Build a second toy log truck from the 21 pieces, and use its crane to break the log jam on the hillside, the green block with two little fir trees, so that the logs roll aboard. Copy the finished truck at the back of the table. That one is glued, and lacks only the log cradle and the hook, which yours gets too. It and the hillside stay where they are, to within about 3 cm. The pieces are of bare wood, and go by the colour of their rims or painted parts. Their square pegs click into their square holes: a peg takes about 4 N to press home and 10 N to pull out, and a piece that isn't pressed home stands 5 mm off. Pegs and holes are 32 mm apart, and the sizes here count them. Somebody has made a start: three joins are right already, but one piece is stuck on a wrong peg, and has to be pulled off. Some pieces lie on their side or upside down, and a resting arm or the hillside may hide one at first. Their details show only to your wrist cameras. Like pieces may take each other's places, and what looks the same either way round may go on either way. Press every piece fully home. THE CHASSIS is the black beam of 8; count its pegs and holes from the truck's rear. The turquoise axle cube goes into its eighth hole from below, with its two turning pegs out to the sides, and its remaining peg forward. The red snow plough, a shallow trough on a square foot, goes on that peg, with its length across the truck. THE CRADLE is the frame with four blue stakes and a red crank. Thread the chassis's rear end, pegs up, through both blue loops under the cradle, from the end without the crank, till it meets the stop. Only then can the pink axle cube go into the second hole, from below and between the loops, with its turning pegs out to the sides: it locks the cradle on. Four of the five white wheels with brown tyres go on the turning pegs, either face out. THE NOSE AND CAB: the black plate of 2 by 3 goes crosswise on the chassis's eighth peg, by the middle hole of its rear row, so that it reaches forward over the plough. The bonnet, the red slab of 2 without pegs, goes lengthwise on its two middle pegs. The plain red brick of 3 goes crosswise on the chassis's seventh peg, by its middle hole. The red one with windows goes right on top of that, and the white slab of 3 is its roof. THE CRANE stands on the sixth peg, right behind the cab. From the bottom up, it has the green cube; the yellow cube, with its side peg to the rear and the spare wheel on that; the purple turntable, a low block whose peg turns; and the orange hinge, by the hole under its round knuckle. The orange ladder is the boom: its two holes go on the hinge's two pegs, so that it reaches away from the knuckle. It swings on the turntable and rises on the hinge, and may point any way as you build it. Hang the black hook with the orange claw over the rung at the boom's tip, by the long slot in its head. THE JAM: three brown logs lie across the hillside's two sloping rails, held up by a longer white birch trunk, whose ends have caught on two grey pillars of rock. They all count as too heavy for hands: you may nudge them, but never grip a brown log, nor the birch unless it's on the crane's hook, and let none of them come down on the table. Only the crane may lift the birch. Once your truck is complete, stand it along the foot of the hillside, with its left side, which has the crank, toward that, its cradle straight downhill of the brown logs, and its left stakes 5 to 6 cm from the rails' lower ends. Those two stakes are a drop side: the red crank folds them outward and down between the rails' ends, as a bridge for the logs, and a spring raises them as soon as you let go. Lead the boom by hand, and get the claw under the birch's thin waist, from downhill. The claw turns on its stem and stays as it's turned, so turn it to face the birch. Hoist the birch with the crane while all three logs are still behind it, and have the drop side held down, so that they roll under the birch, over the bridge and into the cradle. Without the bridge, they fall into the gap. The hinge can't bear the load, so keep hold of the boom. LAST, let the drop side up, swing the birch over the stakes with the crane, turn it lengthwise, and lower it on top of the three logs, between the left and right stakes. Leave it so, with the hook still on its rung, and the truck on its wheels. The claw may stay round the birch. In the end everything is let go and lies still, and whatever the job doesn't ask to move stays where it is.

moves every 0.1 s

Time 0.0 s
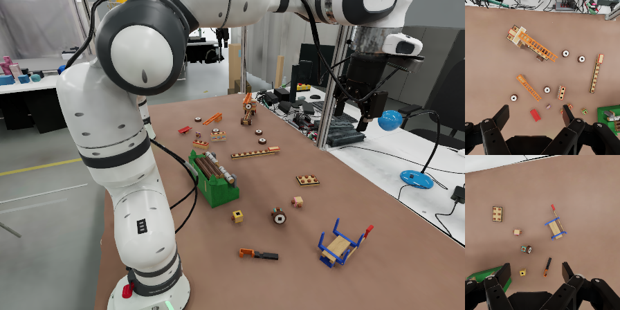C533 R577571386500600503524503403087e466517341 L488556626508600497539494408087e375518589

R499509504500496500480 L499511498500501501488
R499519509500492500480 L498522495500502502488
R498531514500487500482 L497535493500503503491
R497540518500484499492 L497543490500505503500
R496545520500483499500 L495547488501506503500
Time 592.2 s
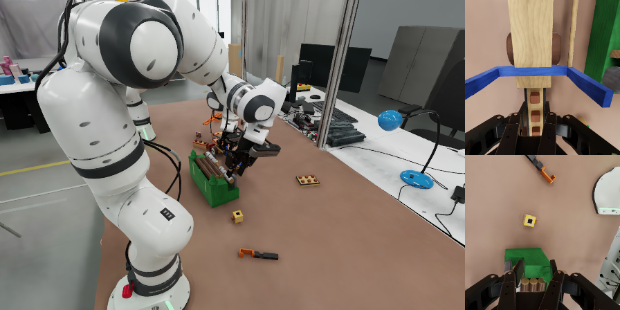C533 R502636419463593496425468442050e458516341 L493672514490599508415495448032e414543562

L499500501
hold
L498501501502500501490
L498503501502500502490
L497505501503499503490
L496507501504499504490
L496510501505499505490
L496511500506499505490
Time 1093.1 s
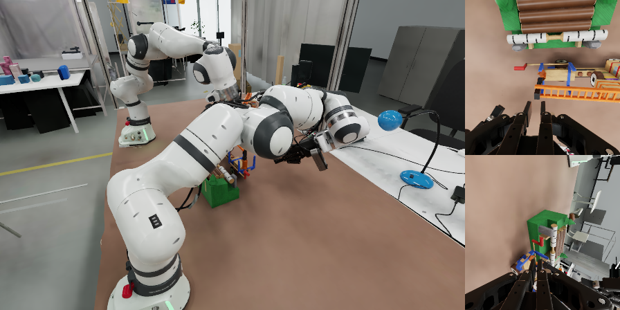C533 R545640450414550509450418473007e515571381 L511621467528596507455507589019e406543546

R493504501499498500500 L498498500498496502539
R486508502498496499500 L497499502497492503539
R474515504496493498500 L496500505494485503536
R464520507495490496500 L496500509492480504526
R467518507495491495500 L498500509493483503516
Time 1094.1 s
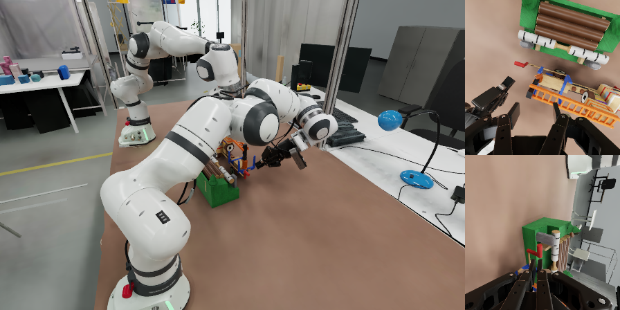C533 R526650453416553489452417473007e506567389 L510622471519598503428512568058e406542548

R484511501498496496500 L492503517490475504500
R488510501498496496500 L493503518490473504500
R494507500499498497500 L494502518489473504500
R498504500500499497500 L494502516489472503500
R502502500 L495503516488472503500
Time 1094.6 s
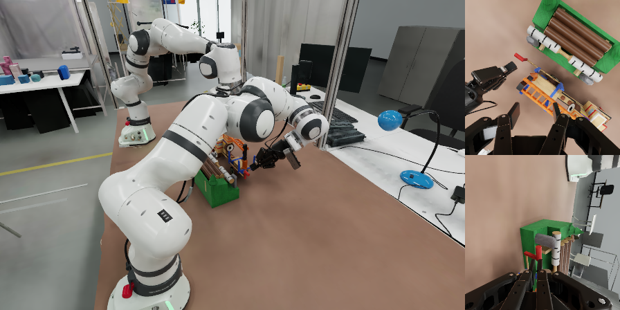C533 R521653453417553484452417473007e503566391 L507622477513599499411512544058e405539552

R503501500 L495503516488472503500
R503501500 L495503516488472503500
R504502501 L495503516489472503500
R504502501 L494502516489472503500
R504503501 L494502516489471503500
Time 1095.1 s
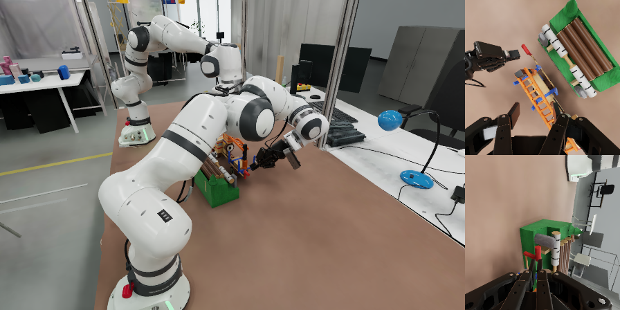C533 R521652453417554484451417473007e503565391 L506624482509599490401510508058e402535556

R504503501 L494502516488471502500
R504503501 L495502516489472502500
R504503501 L496501513491479501500
R503502500 L496501512492481501500
L497500510492481501500
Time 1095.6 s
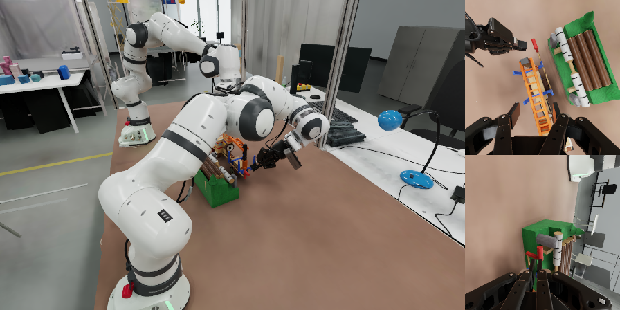C533 R522653453418555485450418472007e503565391 L504625487508598484402505481058e399531560

L497501510492481501500
L499500508494485500500
L499500508494486500500
L500499508494485500500
L500499507494486500500
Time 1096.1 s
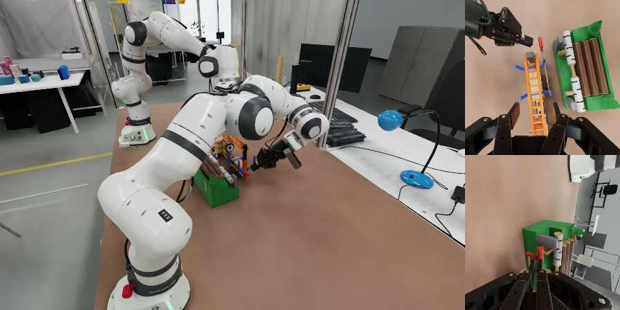C533 R522653453418556484450418472007e503565391 L503625489509598480406501466058e397530562

L501499507494488500500
L501499505495491499500
L502499504496493499500
L502499503497495498500
L503498502497496498500
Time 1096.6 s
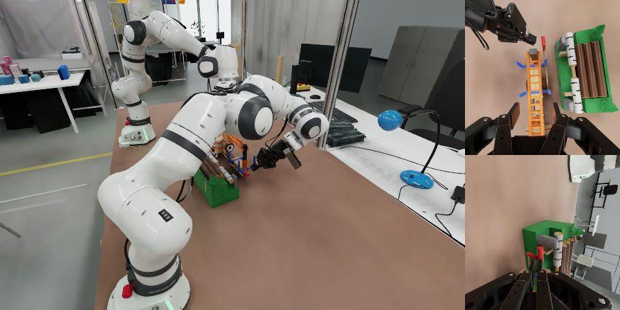C533 R522653453418556484450418472007e502565391 L502626490509597478408499461058e396529563

L503498501497496498500
L504498501497496498500
L504498501497496498500
L504498501497496499500
L503499501497496499500
L504499501498496499500
L504499502498496498500
L504499502498496498500
L504499502498496498500
L505506500498496498500
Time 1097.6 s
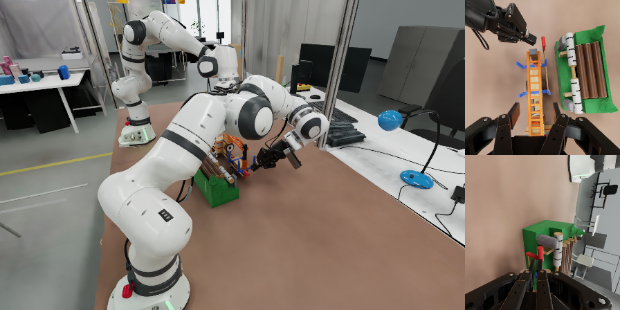C533 R522653453418556484450418472007e502565391 L502626490509597478408500460058e396529563

L507514498498496498500
L507521496498497499500
L508524495498497499500
L509521494498498499500
L509519493
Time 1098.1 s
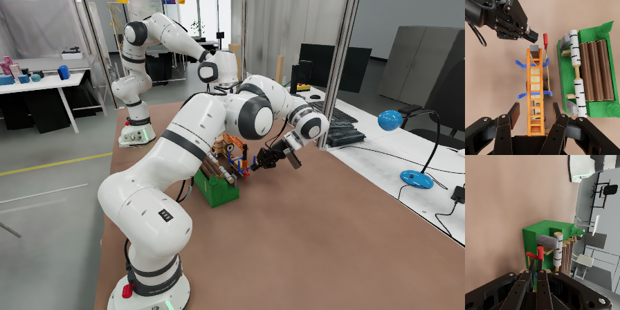C533 R522653453418556484450418472007e502565391 L503631490510597478409500459058e398530562

L508516492
L508514492
L507512492
L507511492
L508512492
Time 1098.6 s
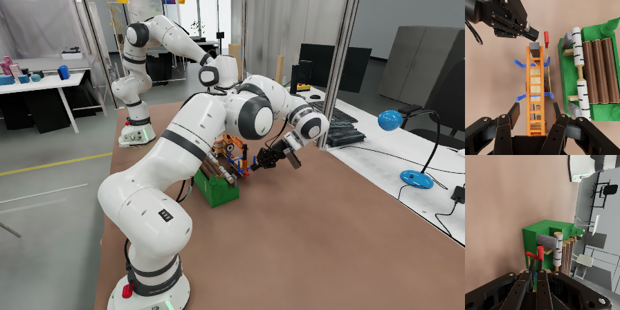C533 R522653453418556484450418472007e502565391 L503635490510597478409500458058e399531561

L507510492
L507509492
L507508492
L507507492
L507505493
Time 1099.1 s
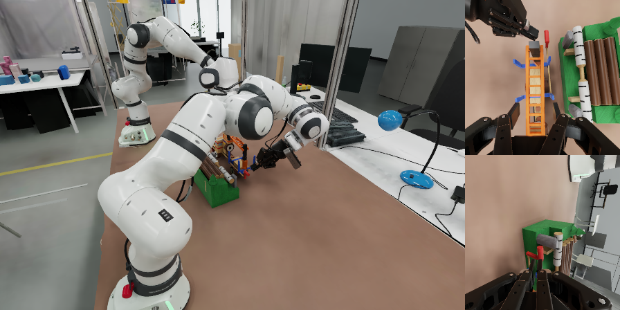C533 R522653453418556485450418472007e502565391 L504637490510597478409500458058e400532561

L507504493
L507504493
L507503493
L507503493
L507503493
L507503493
L507503493
L506503494
L504503495
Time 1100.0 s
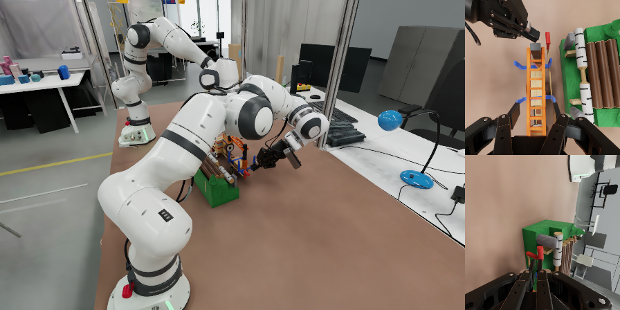C533 R522653453418556485450418472007e502565391 L505638489511597477409500458058e401532560

L503501496
L502500497
L502498498
L501498499
L501498499
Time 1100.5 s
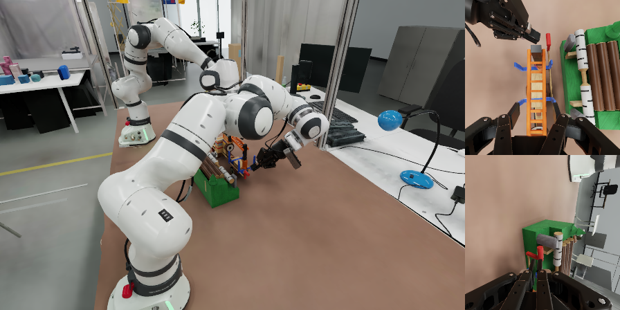C533 R522653453418556485450418472007e502565391 L505639488511597476409500458058e401533560

L501499500500499500460
L501499500500499500460
L500499500500499500460
L500499500500499500460
L500499500500500500466
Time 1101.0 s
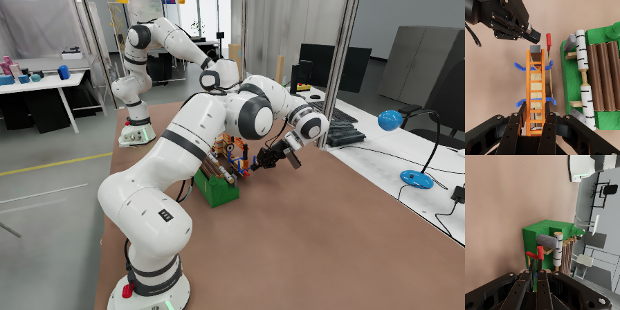C533 R522653453418556485450418472007e502565391 L505638488511596476410500457031e401533560

L500499500500500500469
L500499500500500500469
L500499500500500500469
hold
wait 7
L500496500498500499490
